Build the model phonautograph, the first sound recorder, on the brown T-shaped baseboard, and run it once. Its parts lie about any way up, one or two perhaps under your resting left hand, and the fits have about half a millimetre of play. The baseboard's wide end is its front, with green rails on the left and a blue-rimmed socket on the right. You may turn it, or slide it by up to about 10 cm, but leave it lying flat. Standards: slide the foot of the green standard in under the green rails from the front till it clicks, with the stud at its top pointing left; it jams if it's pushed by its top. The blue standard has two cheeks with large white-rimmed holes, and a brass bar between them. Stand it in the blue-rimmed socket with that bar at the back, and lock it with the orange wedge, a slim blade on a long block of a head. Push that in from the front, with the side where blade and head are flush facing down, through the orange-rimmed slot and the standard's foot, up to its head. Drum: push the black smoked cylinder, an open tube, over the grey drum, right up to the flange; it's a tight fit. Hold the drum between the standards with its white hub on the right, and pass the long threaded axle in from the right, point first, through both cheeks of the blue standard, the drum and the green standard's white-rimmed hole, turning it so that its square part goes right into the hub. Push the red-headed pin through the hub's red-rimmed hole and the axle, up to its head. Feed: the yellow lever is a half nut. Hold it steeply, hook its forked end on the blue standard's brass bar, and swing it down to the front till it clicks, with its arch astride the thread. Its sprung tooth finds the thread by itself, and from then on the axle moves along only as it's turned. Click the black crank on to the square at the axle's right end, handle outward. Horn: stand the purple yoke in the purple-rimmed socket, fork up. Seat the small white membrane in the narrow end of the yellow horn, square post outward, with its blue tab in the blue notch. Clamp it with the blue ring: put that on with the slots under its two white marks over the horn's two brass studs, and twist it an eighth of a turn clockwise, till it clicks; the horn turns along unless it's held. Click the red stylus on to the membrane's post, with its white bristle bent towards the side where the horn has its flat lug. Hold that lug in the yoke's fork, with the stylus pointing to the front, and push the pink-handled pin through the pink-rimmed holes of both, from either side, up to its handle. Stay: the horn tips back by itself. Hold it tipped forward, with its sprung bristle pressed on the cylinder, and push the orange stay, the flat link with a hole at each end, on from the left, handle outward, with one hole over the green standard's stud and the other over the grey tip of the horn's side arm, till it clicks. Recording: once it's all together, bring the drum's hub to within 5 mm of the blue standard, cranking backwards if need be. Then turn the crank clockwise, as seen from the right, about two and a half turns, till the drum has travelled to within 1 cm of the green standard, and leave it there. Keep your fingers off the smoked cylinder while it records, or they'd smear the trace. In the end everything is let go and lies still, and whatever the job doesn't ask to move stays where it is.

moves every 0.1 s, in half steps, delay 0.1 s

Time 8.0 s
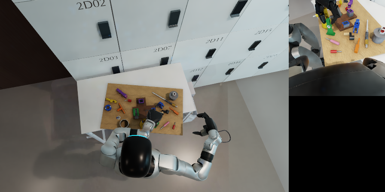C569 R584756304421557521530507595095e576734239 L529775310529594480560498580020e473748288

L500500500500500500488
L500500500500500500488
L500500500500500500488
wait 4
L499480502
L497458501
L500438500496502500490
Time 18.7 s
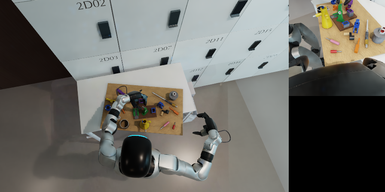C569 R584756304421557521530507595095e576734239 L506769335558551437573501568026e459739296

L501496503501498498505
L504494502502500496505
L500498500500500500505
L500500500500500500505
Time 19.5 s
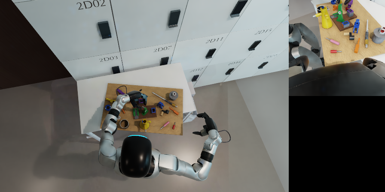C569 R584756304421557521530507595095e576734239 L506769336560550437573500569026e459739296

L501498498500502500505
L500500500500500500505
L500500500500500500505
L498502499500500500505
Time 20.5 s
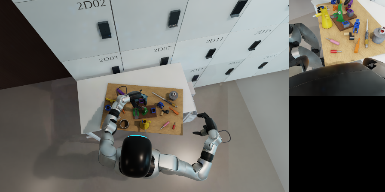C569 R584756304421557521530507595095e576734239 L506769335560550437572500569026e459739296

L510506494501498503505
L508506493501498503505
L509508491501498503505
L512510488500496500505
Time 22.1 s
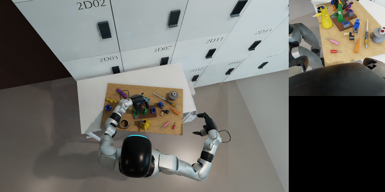C569 R584756304421557521530507595095e576734239 L510772331562550439570500572023e458744292

L502500501500500500482
L500500500500500500488
L500498500500500500488
L500498500500500500488
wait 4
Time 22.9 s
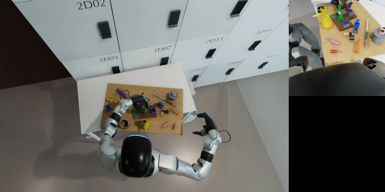C569 R584756304421557521530507595095e576734240 L510772331562550439570500571015e458744292

R480510519495492496500 L496486503
R459520538490486493500 L495470506
R449530549487482489500 L494462508
R446536547487484489475 L493450510500498500490
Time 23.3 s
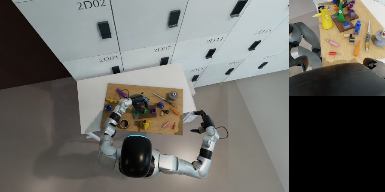C569 R579757309421559516525508596095e576734243 L509770331561550439570501571015e457743293

R446536547490484488475 L488444512
R443536548490486488481 L484440514500496500490
R461530530493490492492 L491458509
R459528529493490492471 L488470503499490506490
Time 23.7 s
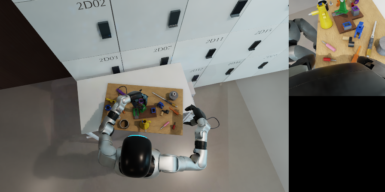C569 R570762317423564505516511598074e576736252 L507762333561551440569502572015e454741294

R453524537496488489472 L482478496498486513490
R440524551497484488479 L474476494500480518490
R437526547496484485467 L474494489500478518490
R435526546499484484473 L476508486500474518490
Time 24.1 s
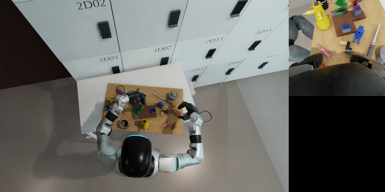C569 R561765325427568498508512599044e574737260 L504758332562555444563507578015e451740293

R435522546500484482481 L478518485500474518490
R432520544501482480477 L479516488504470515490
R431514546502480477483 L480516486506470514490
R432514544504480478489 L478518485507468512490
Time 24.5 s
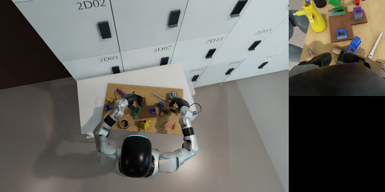C569 R549768333434574491499511599014e569739270 L500760329565560454550513586015e448743289

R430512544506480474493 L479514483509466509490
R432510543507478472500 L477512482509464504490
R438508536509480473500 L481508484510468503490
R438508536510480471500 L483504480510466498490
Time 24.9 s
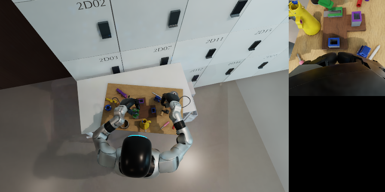C569 R537769340445582486488509599000e562738280 L497763325570564468532512594015e446746284

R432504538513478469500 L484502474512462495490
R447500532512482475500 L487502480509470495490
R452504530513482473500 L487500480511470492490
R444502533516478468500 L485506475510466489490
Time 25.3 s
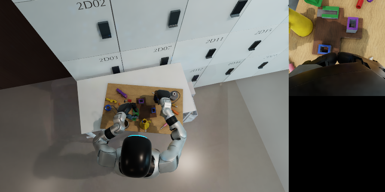C569 R527771345459590485479506598000e554737287 L496764321576563485514507599015e447751278

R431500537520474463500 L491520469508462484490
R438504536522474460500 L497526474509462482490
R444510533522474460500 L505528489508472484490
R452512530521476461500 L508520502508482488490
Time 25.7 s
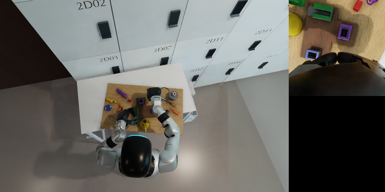C569 R516773350478597490466502594000e544736291 L495768315584554503494505600015e450757267

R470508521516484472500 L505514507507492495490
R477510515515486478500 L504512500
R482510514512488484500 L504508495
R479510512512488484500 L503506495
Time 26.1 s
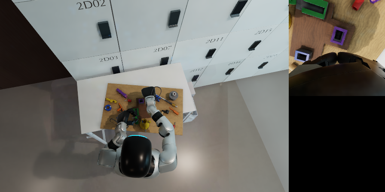C569 R512777353492600495459501591000e537735293 L496769316586550510488501599015e454759261

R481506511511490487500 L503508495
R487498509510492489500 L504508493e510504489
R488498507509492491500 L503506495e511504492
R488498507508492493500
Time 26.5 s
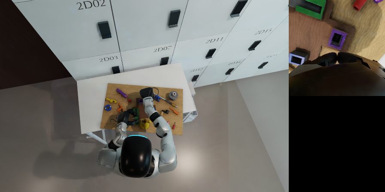C569 R510780353496600497457501590000e533736292 L496770316586550509488502599015e454760260

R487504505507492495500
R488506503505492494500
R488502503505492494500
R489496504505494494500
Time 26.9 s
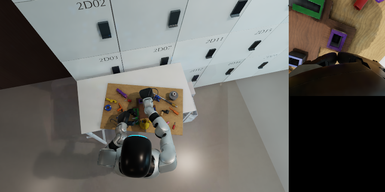C569 R510782353497600499456500590000e532736292 L496770316586550510488501599015e455760260

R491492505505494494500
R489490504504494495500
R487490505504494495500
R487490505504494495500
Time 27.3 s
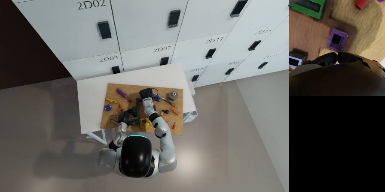C569 R510782353498600499455500590000e531736292 L496770316586551510488501599015e455760260

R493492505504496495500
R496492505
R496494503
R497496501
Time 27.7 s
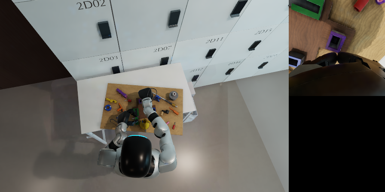C569 R509781353500600500454500589000e531736292 L496770316586551509488501599015e455760260

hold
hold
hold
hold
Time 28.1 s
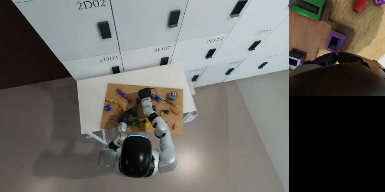C569 R508781354499600501454499589000e531736292 L496770316586551509488501599015e455760260

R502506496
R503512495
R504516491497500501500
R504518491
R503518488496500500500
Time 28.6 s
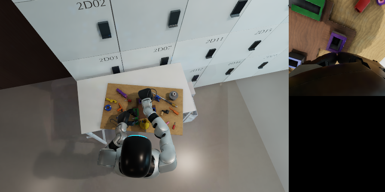C569 R509782353499600500454500589000e531736292 L496770316586551509488501599015e455760260

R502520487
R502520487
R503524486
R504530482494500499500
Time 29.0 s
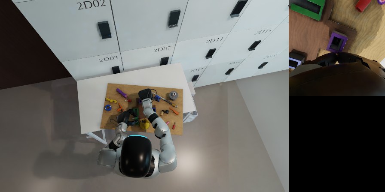C569 R509782353500600501454499589000e531737292 L496770316586551509488501599015e455760260

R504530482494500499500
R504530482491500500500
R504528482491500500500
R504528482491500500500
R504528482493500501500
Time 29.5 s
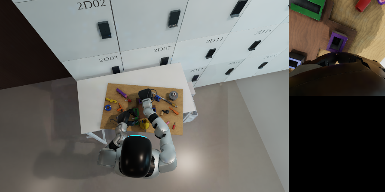C569 R509782353500600501454499589000e531737292 L496770316586551509488501599015e455760260

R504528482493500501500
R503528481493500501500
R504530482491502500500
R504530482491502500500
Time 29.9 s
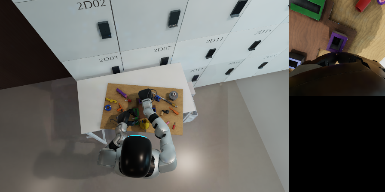C569 R509782353500600502454498589000e531737292 L496770316586551509488501599015e455760260

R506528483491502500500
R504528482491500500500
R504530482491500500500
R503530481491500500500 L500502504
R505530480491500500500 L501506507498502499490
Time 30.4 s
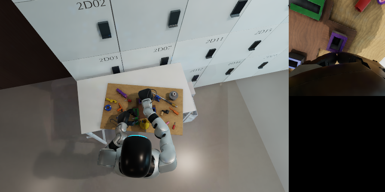C569 R509782353500600502454498589000e531737292 L496770316586551510488501599015e455760260

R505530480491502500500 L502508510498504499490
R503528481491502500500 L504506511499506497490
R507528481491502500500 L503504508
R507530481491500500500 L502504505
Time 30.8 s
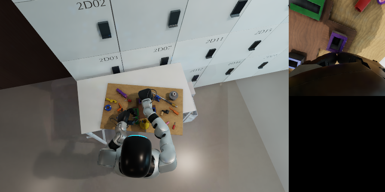C569 R509782353500600502454498589000e531737292 L496772317586550508490502599015e455760260

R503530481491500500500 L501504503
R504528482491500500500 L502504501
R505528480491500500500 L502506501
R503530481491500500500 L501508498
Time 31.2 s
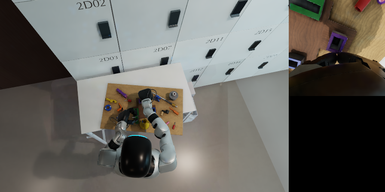C569 R509782353500600502454498589000e531737292 L496772318586550508491501600015e455760260

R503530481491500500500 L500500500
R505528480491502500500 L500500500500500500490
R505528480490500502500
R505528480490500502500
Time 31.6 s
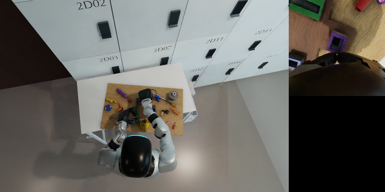C569 R509782353500600503454498589000e531737292 L496772318586550508491501600015e455760260

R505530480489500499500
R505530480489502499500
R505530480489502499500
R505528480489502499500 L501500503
